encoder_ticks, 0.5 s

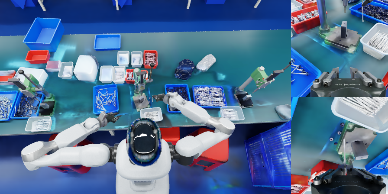R joints -12 33 -42 111 -92 37 -17, 522 -100 162, 50 50 -71, -57 81 16, 6. L joints -41 5 117 -129 -63 15 1, 370 186 137, 53 -53 -67, -71 -71 0, 27. Camera -143 11 1407, 47 -3 -88, -3 -100 2
1908,2420,1567,3314,1005,2465,1849,6,1584,2101,3376,582,1336,2223,2057,27

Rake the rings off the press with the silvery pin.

1965,2439,1554,3335,1381,2470,1567,0,1584,2101,3376,582,1336,2223,2057,28
